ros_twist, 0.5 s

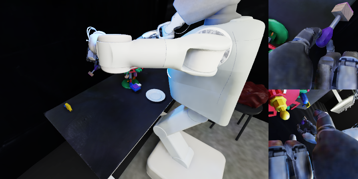R 444 -40 304, 12 60 -79, -99 0 -15, 61, tips -54 -59 203, -53 -133 204, -26 -75 100, -5 -78 93, 13 -85 83. L 605 241 218, 7 22 -97, 99 -14 4, 19, tips -42 82 194, -42 110 195, -25 77 99, -4 79 94, 15 84 84. Camera -80 660 622, 51 -60 -62, -77 -64 0

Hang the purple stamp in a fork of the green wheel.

right_twist: {linear: {x: 0.000, y: 0.000, z: 0.000}, angular: {x: 0.00, y: 0.00, z: 0.00}}
right_gripper: {position: 0.063}
right_thumb: {thumb_x: 0.000, thumb_y: 0.000, thumb_z: 0.000}
right_index: {index_x: 0.000, index_y: 0.000, index_z: 0.000}
right_middle: {middle_x: 0.000, middle_y: 0.000, middle_z: 0.000}
right_ring: {ring_x: 0.000, ring_y: 0.000, ring_z: 0.000}
right_little: {little_x: 0.000, little_y: 0.000, little_z: 0.000}
left_twist: {linear: {x: 0.006, y: -0.044, z: 0.030}, angular: {x: -0.18, y: 0.02, z: -0.01}}
left_gripper: {position: 0.000}
left_thumb: {thumb_x: 0.000, thumb_y: 0.000, thumb_z: 0.000}
left_index: {index_x: 0.000, index_y: 0.000, index_z: 0.000}
left_middle: {middle_x: 0.000, middle_y: 0.000, middle_z: 0.000}
left_ring: {ring_x: 0.000, ring_y: 0.000, ring_z: 0.000}
left_little: {little_x: 0.000, little_y: 0.000, little_z: 0.000}
